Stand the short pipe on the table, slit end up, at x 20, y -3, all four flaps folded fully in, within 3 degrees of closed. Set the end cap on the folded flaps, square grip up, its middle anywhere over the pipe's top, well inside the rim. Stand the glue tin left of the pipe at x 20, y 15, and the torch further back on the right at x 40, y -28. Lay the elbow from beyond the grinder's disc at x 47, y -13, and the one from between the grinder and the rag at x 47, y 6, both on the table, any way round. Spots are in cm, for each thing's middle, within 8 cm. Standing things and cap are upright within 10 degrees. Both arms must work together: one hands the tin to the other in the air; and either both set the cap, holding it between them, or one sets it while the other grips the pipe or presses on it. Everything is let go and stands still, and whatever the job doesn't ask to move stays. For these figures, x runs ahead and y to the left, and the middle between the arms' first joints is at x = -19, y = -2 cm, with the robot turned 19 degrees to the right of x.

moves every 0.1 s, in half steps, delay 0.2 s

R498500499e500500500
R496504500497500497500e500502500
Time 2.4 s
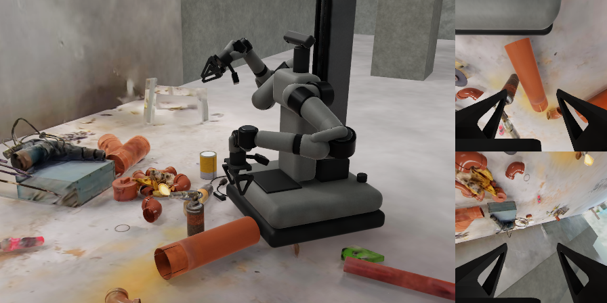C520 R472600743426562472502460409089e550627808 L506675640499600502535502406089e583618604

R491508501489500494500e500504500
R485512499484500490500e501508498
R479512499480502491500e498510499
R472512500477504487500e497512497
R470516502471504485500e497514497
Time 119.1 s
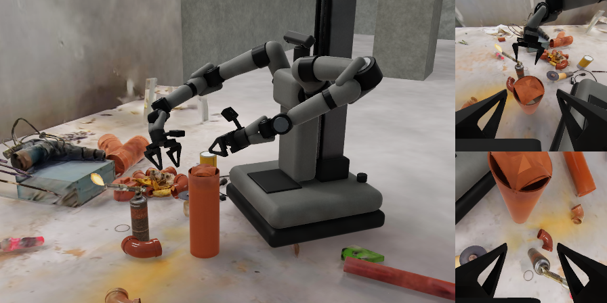C520 R445667667532584456445479419089e484599755 L489637644426546550556500583089e600568615

R455566564511484540500e503506514
R460564568511478538500e503506514
R466560570512474536500e505506515
R473558573513472535500e505506517
R481556576512470530500e506506517
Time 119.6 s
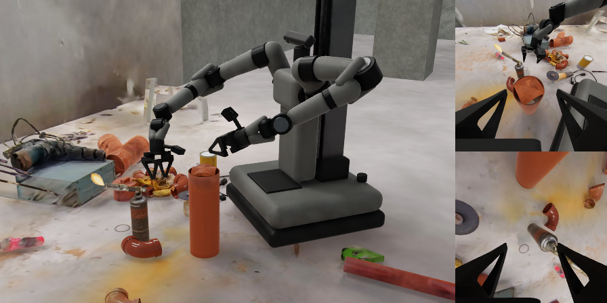C520 R433682682504595468467471410089e485600758 L489637644426546550556500583089e600568615

R489554577514466526500e505506517
R494552581516464521500e505506515
R501550584515464516500e505506515
R507548586517464513500e505504515
R512546588518464509500e505504515
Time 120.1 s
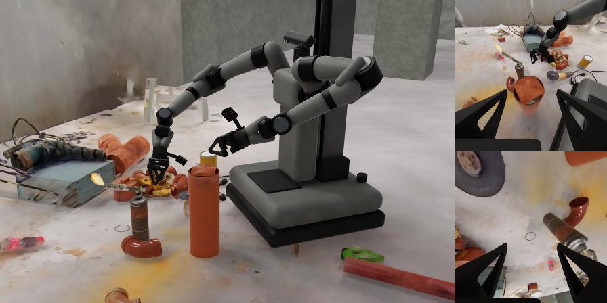C520 R428695701488597478501478402089e487601762 L489637644426546550556500583089e600568615

R516542589519464505500e505506515
R520540590519466501500e505506515
R523536594520468497500e506504513
R526532593521470495500e504504512
R524528590520472492500e505504510
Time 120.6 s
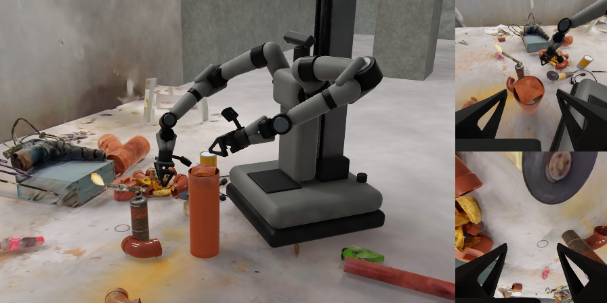C520 R431705722486599491532495405089e488601766 L489637644426546550556500583089e600568615

R526524586521476491500e505504510
R525520584521478491500e505504510
R525516577518480492500e505502510
R522512572516484491500e505502510
R519506565516488491500e504502508
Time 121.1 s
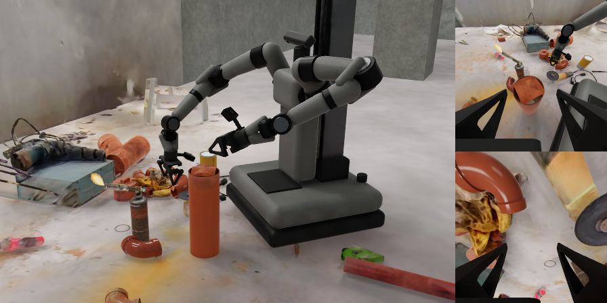C520 R436710743491599506552509415089e489602768 L489637644426546550556500583089e600568615

R515504552514490492500e502502505
R515504542509490493500e501502503
R515504533507492492500e501502503
R508502524506496496500e501502503
R504502512e500502500
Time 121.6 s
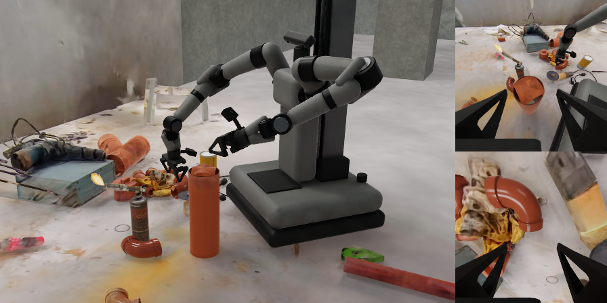C520 R439712756496599516561515422089e490602770 L489637644426546550556500583089e600568615

R504502506
R503502503
R503502503
R503502503
R503502503
R503502503
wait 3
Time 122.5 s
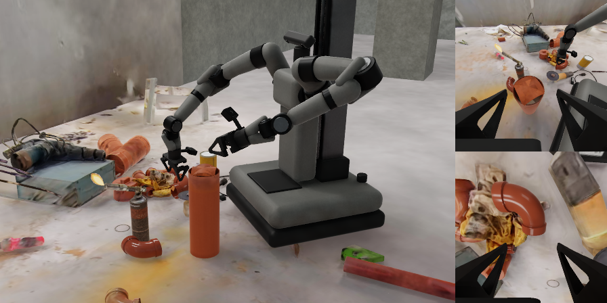C520 R439712758496598517562516423089e490602770 L489637644426546550556500583089e600568615

hold
hold
R496508500e498508495
R488534504e494530481
R485566505e492556465
R497590497e494574453
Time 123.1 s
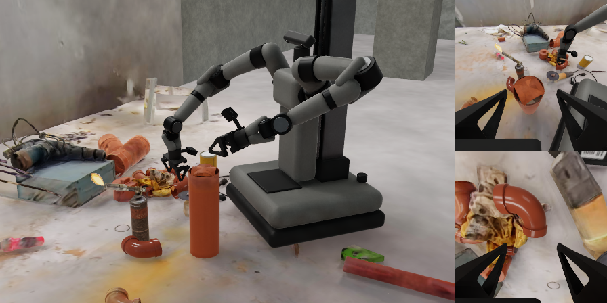C520 R439713760497598519562517423089e490604769 L489637644426546550556500583089e600568615

R517598495496500494500e500578449
R527586497496500492500e504568455
R523556496e505544468
R512526492e503518486
R500506487
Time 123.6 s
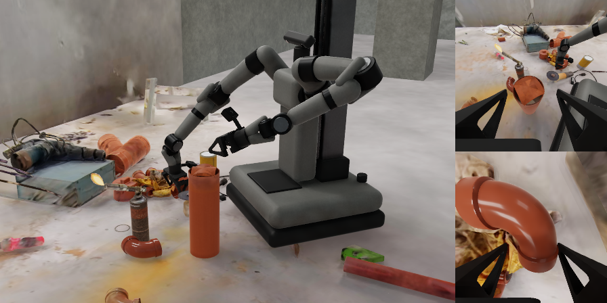C520 R440732763500598519562515423090e489619760 L489637644426546550556500583089e600568615

R496498488
R494498487
R495498492
R495498492
R495498492
R496498494
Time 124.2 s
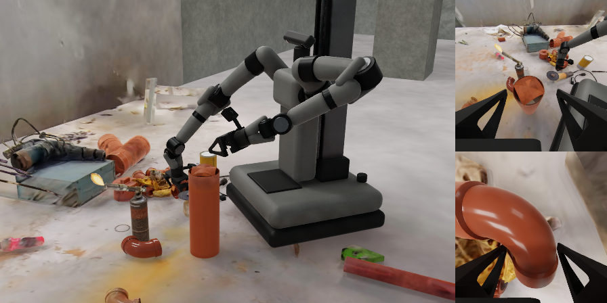C520 R442734764501598519563515423090e489621758 L489637644426546550556500583089e600568615

R498500495
R500500496
hold
hold
hold
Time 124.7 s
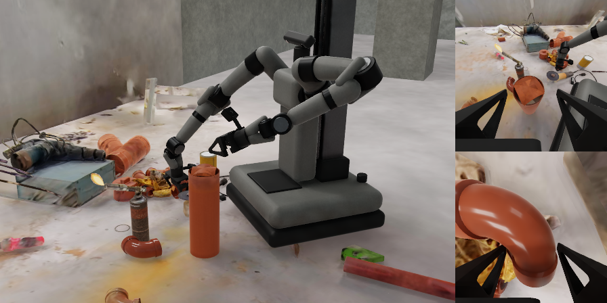C520 R442734763500598518562514423090e489621758 L489637644426546550556500583089e600568615

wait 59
R498500495
R495498490
R495498485
R496500488e498502476
R497500490e498502478
R498498489
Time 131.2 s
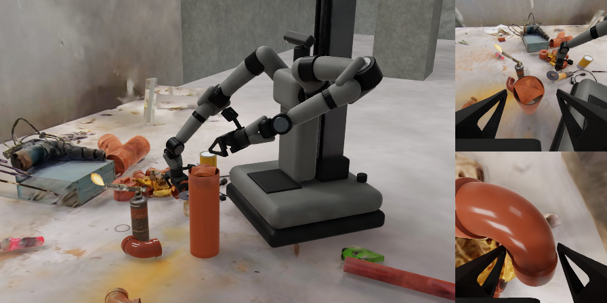C520 R441734762500598519562514423090e489621758 L489637644426546550556500583089e600568615

R498498493
R498498493
R500500494
R500500496
R500500496
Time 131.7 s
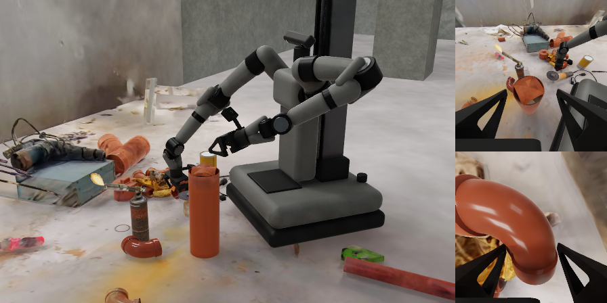C520 R441734762500598519562515423090e489621755 L489637644426546550556500583089e600568615

hold
hold
hold
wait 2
R499500502501500498460
R499500502501500498460
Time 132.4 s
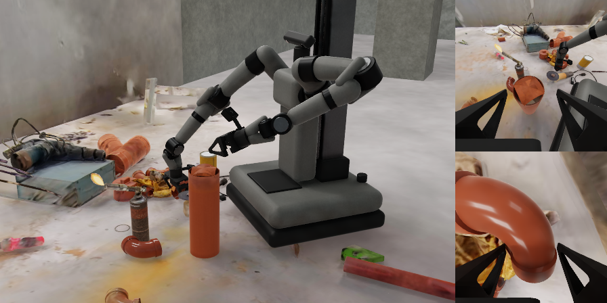C520 R441734761500598518562514423090e489620756 L489637644426546550556500583089e600568615

R501458496500498500460
R502418507502498501460
R493386512502504501460
R469372531506504507460
R477420532507504505490
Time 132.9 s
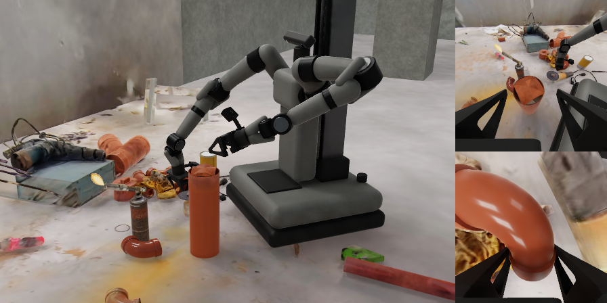C520 R444726756503599515564509424067e489613761 L489637644426546550556500583089e600568615

R490470522
R497498514
R501500513
R500500513
R500498513
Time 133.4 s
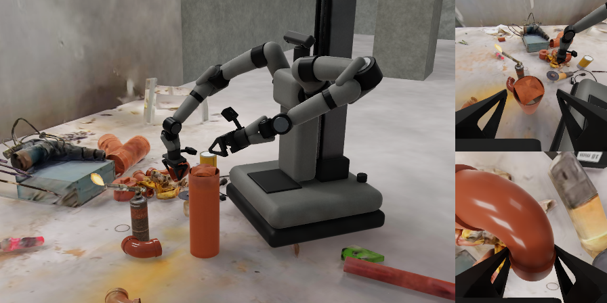C520 R440713759500599517563513423067e489602766 L489637644426546550556500583089e600568615

R498498510
R498500506
R499500504
hold
hold
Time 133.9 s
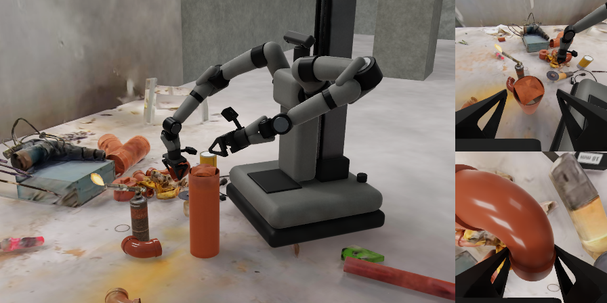C520 R440713760500598518562514423067e489602766 L489637644426546550556500583089e600568615

hold
R496502492497500501490e500502500
R485506471491502507490e499506497
R466514441484504515490e498512495
R447516408476508525490e495518490
R436516378469512531490e495524485
R426510364464520534490e495530485
R414498357461530537490e495536483
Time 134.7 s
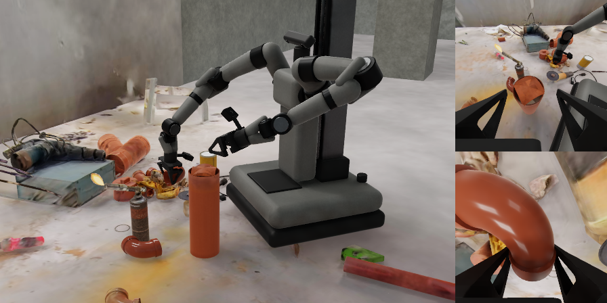C520 R432715748488599507557513419067e488605765 L489637644426546550556500583089e600568615

R406484363459540540490e496540482
R400472378460552539490e498542482
R399462403460564534490e499546480
R402460436460576528490e501546479
R416466473461586518490e503548480
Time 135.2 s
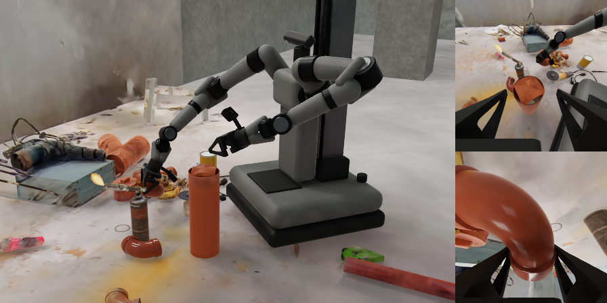C520 R410712720456589488528500404067e487613762 L489637644426546550556500583089e600568615

R436480511464594506490e506550483
R460498539463598495490e510550484
R489522558463600484490e512550485
R523542566465600474490e514548486
R552558562464596463490e516546487
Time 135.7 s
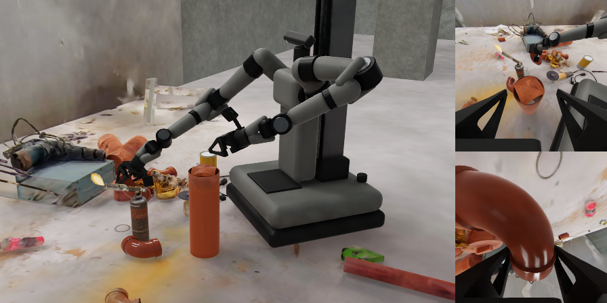C520 R389703719441580507446467422067e489625757 L489637644426546550556500583089e600568615

R574566547465590457490e516544487
R588566533465584455490e516540487
R596562512465574455490e517536489
R592554498467564458490e516532491
R583542490469554463490e514528492
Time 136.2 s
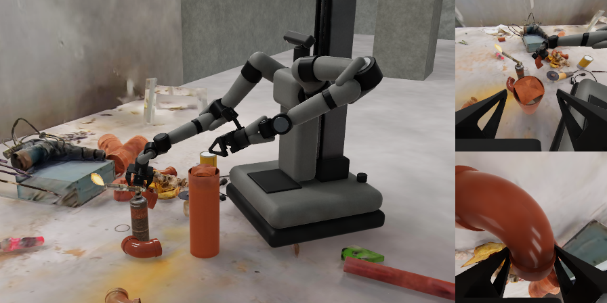C520 R404717734483597514402483497067e492635754 L489637644426546550556500583089e600568615

R568530483473544469490e513522494
R552518481479532475490e509516493
R529508485488518485490e504508495
R510502489493508495490e501504496
R503500492
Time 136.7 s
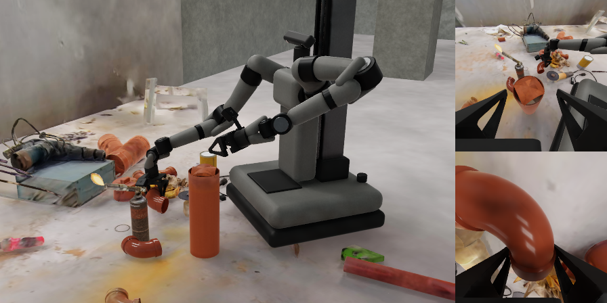C520 R422727733513599494408514536067e495641753 L489637644426546550556500583089e600568615

R497496497
R496496499
R497498501
R497498501
R496496499
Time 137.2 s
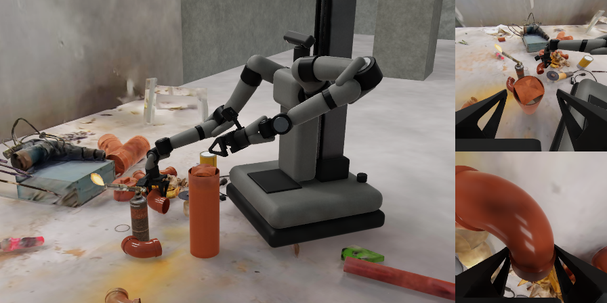C520 R423727732514599491409516537067e495642753 L489637644426546550556500583089e600568615

hold
hold
R495508502e496496488
R491526507502502501490e487488465
R497544501e483480449
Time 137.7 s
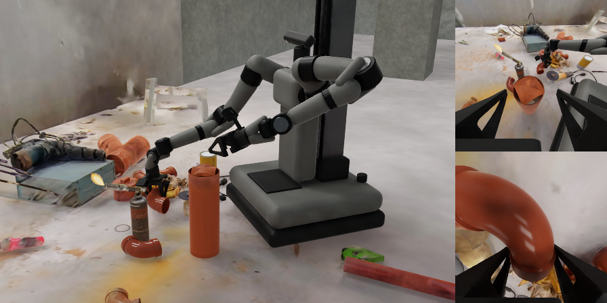C520 R423727732514599490409517538067e495642752 L489637644426546550556500583089e600568615

R504536484500496500490e485482454
R500512477499494502490e493488474
R496500482
R499500491
hold
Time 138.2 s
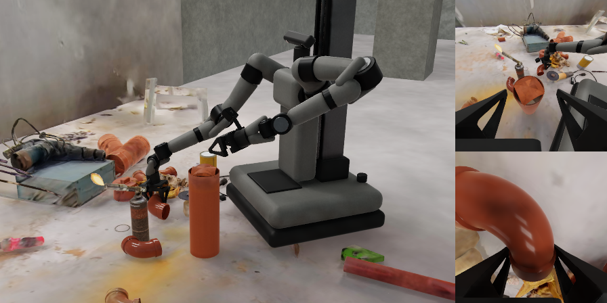C520 R423734733514599491409516539067e493639745 L489637644426546550556500583089e600568615

hold
hold
R497498501500498500525
R496498500499498502525
R496498499499498502523
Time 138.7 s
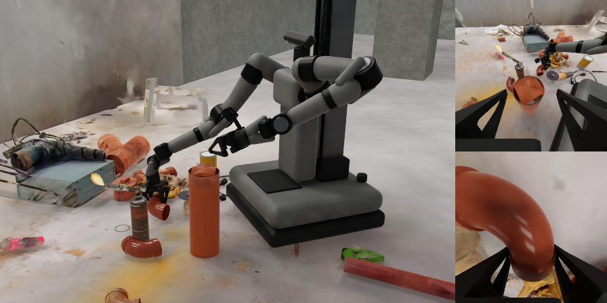C520 R423734732514599491409516539067e492639745 L489637644426546550556500583089e600568615

R502502501500500500505
R505504504
R503502503
R503502503
hold
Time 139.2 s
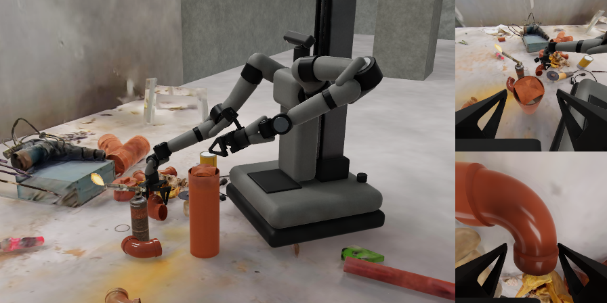C520 R422733731513599491409516538089e492638745 L489637644426546550556500583089e600568615

hold
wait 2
R499500497492502504500
R500502496483504506500
R502506505475508510500
R506512513471510510500
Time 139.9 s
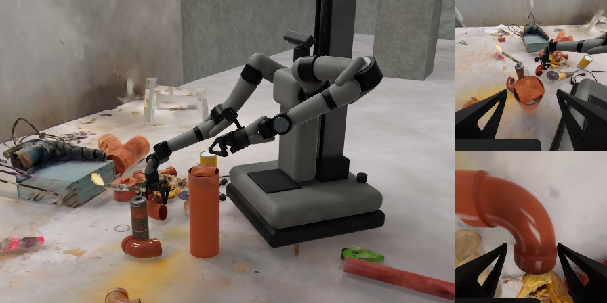C520 R421732730511598486409516538089e494640748 L489637644426546550556500583089e600568615

R506514513469510510500
R499510508467510514500
R498506499465510515500
R501506498465508513500
R504508501466508511500
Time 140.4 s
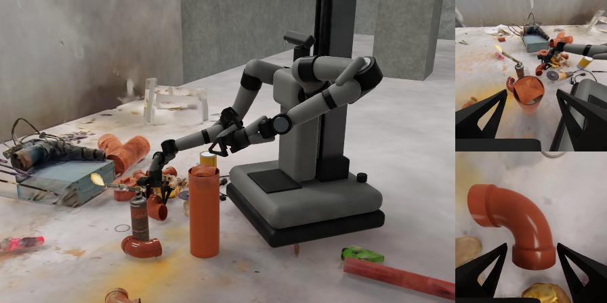C520 R421733730499591458410518541089e503650759 L489637644426546550556500583089e600568615

R501504498465510513500
R497502497465510515500
R503508492465510513500
R505508491478506507500
R503506492493502502500
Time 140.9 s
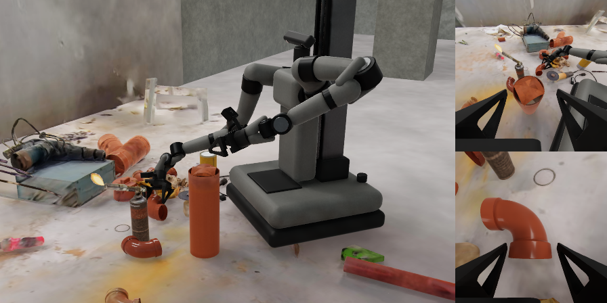C520 R419732730485573433411519541089e508655761 L489637644426546550556500583089e600568615

R498500493
R498498495
R500498496
R498498495
R497498497
hold
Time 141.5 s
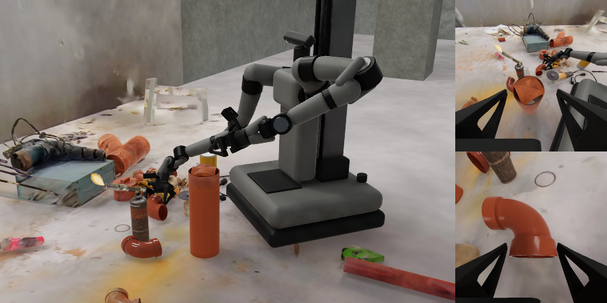C520 R421734729483569429412521542089e509656760 L489637644426546550556500583089e600568615

hold
hold
R499500502500500500460
R501500503500500500460
R502468501500500500460
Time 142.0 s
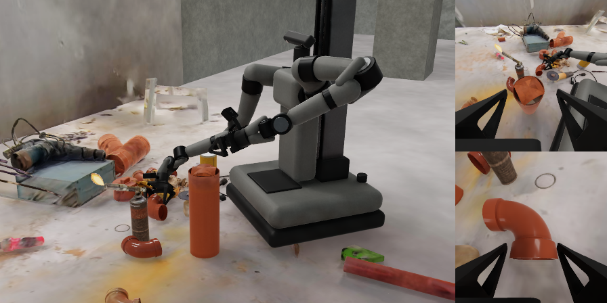C520 R420734729483569429411521542083e510656760 L489637644426546550556500583089e600568615

R502434501500500500460
R502414501498498499460
R507422505501498498460
R505418504
R504416501
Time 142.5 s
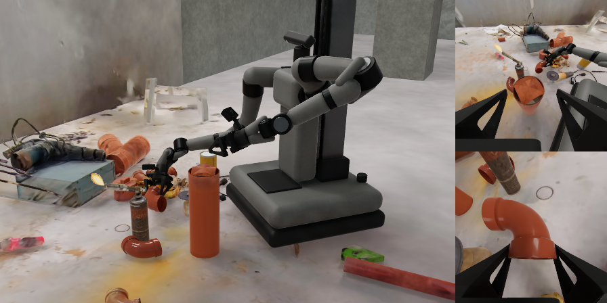C520 R420721728482569429412520542069e515659764 L489637644426546550556500583089e600568615

R506450502
R506486502
R508506501
R506504500
R505498498
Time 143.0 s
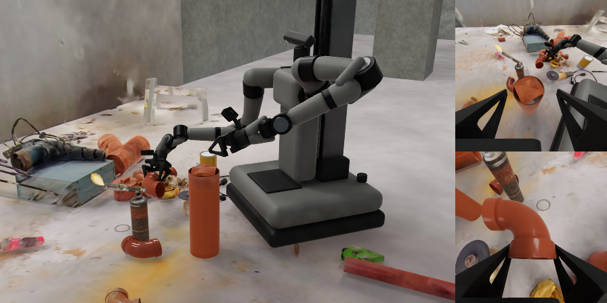C520 R419708729481569430411519542069e518659768 L489637644426546550556500583089e600568615

R505498498
R504500500
hold
hold
hold
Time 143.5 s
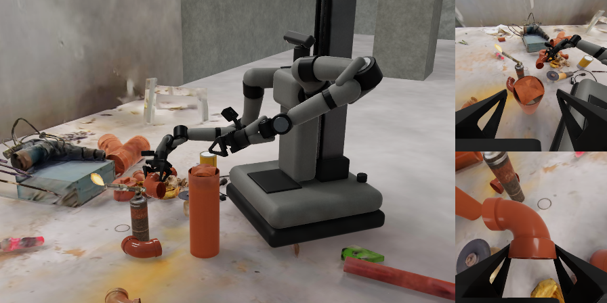C520 R420708729482569429411520542069e518659767 L489637644426546550556500583089e600568615

hold
R490496505501504503490e500502496
R458486523507516511490e493500485
R417470552514534520490e482500468
R385456581522550527490e473498452
R368432603526562533490e461492437
R376418623529572532490e457486426
R402420639530580528490e456480418
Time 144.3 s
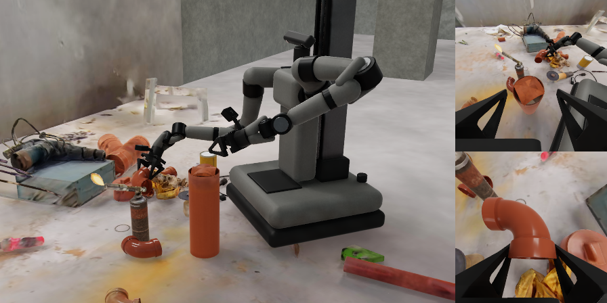C520 R405704742457572445424504565069e515659761 L489637644426546550556500583089e600568615

R436428645530582522490e456472411
R475442636531582514490e457464408
R512456617530578505490e462458407
R538466587529570498490e466452408
R555474559527562491490e471450417
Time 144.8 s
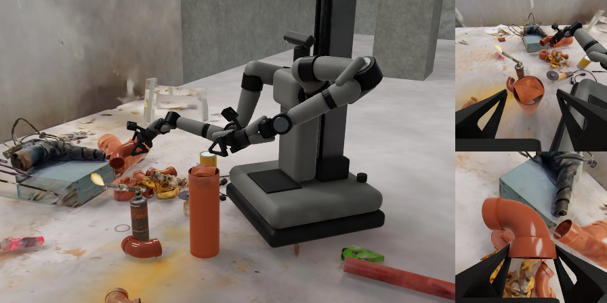C520 R390688781427568511486470594069e506654742 L489637644426546550556500583089e600568615

R559480530524550487490e478452426
R553482511520538486490e484456439
R544484503517526489490e489466453
R525486496511514493490e494478470
R508490495505506498490e497488486
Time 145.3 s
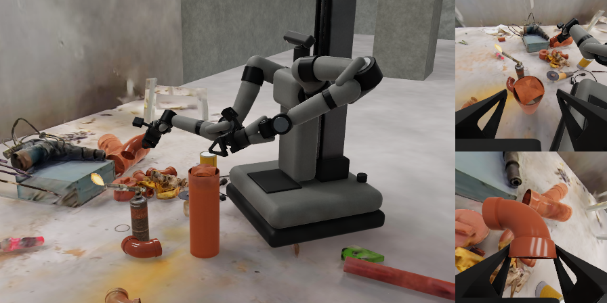C520 R404684795449567555524450583069e500644725 L489637644426546550556500583089e600568615

R499490497
R497488501
R499490502
R499490502
R499494502
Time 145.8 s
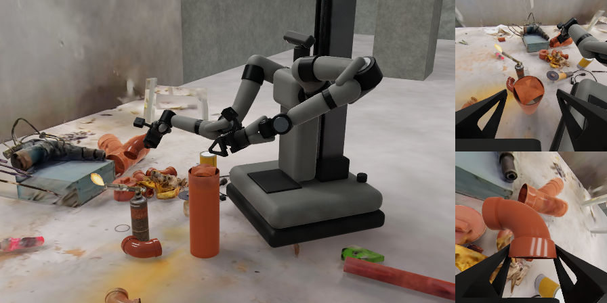C520 R406684794453566558527448581069e500642722 L489637644426546550556500583089e600568615

R499494502
R498494499
hold
hold
hold
hold
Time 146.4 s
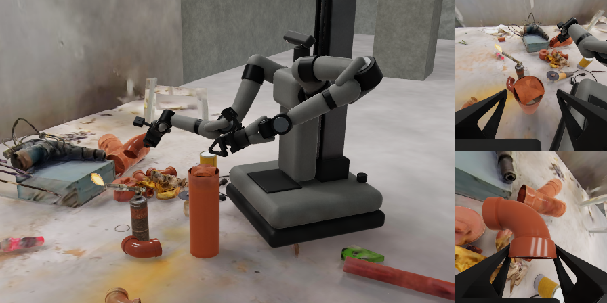C520 R406683794453566559527447580069e500642722 L489637644426546550556500583089e600568615

R492526504501492498490
R485554505500484496490
R482572508498482493490
R487578512498484493490
R484576509498482495490
R483568513498482495490
R490552511499490497490
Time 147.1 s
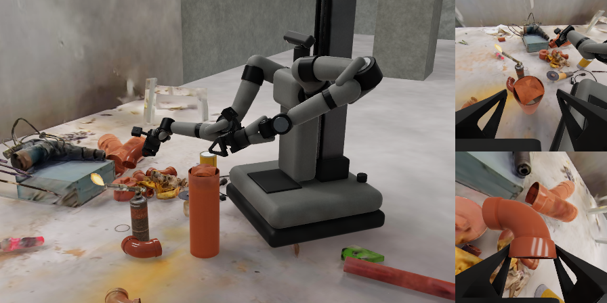C520 R402696794449568552515447583069e499643728 L489637644426546550556500583089e600568615

R498538512
R482518496497488497490
R464498487495474492490
R452486480491468490490
R453488476491466490490
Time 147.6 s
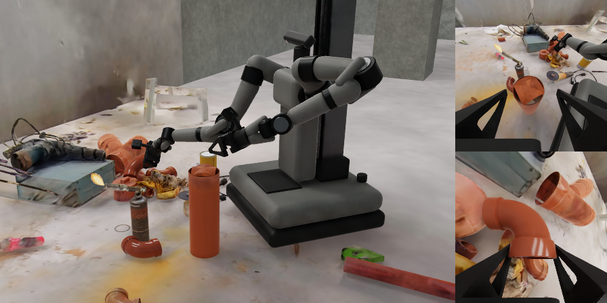C520 R400708794448572546502448585069e498644736 L489637644426546550556500583089e600568615

R459494472495466490490
R462496469502464490490
R464498463502462490490
R466500460500462489490
R471500462501466492490
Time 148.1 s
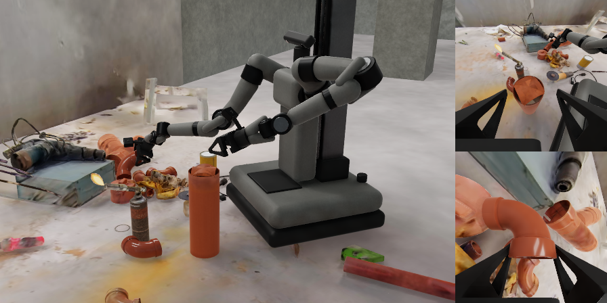C520 R389704789443577529474449582069e494641743 L489637644426546550556500583089e600568615

R477502459503466492490
R479504452503466491490
R481504453502466490490
R484506451503468492490
R486506452506470496490
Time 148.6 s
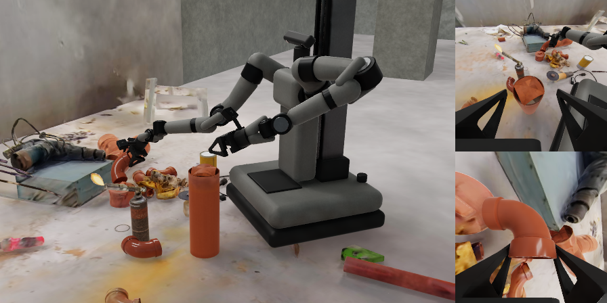C520 R381702780441579516449448569069e492637747 L489637644426546550556500583089e600568615

R487504455510472497490
R488504451510472497490
R492504459505476498490
R497506467503480497490
R500508470503484497490
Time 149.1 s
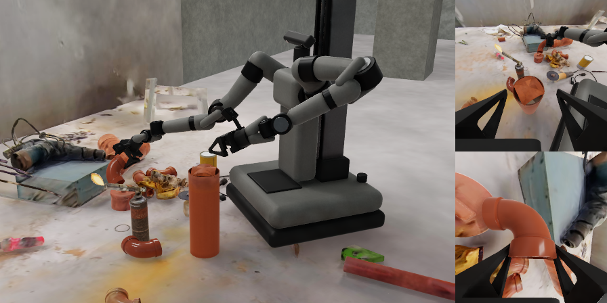C520 R376701769439579508434444550069e490634749 L489637644426546550556500583089e600568615

R501510468504484495490
R507512475497488490490e495492502
R514516486492494486490
R518516492488496485490
R521520495488496485490e503504503
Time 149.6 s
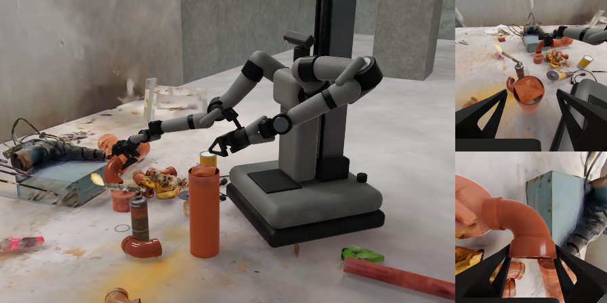C520 R375700764439579503428444541069e488632749 L489637644426546550556500583089e600568615

R525522501485502484490
R530526507481508482490
R533526508479510482490
R537530509480510480490e504504506
R521518508486506486490
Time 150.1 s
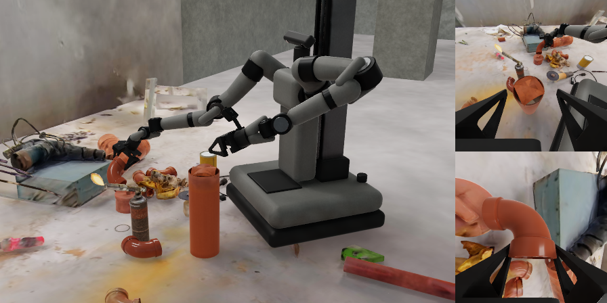C520 R378701764447585495424456548069e488630750 L489637644426546550556500583089e600568615

R507504505493500491490
R499476508
R494458511498502495490
R496464505
R500438494e529566432
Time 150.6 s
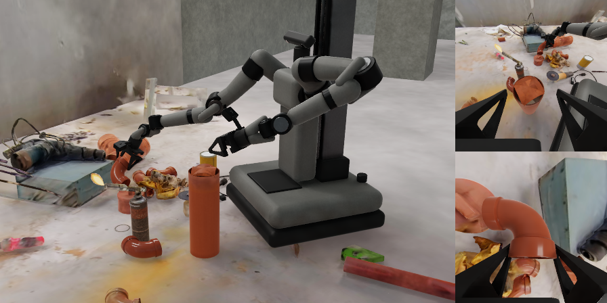C520 R381701766454588490422466553069e487627752 L489637644426546550556500583089e600568615

R506414485e549612418
R510434478e555634426
R515462459495492496490e556652440
R528506453494494493490e555644467
R543552469492498488490e541596498
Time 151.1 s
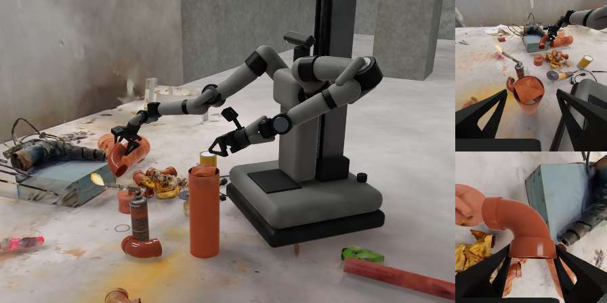C520 R377684771450586494425461554069e485619746 L489637644426546550556500583089e600568615

R537560492494500487490
R515522501496500494490
R496488500
R496490500
hold
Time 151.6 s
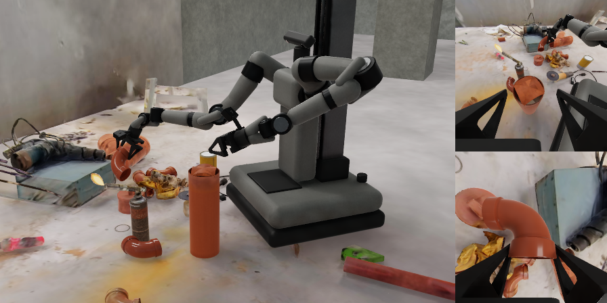C520 R382689765455589491422466553069e491636742 L489637644426546550556500583089e600568615

hold
hold
hold
hold
hold
